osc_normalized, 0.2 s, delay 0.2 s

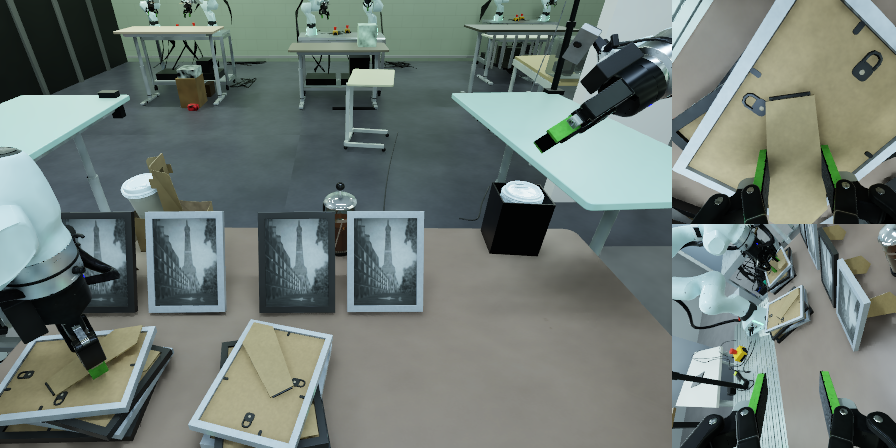R 504 -286 351, -23 84 -49, 76 -15 -63, 51. L 322 424 64, 0 -1 -100, 68 73 0, 48. Camera -68 47 565, 84 0 -54, 0 -100 0

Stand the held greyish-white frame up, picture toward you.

[0.000, 0.000, 0.000, 0.000, 0.000, 0.000, -0.16, 0.085, -0.072, 0.229, 0.119, 0.148, -0.006, 0.82]
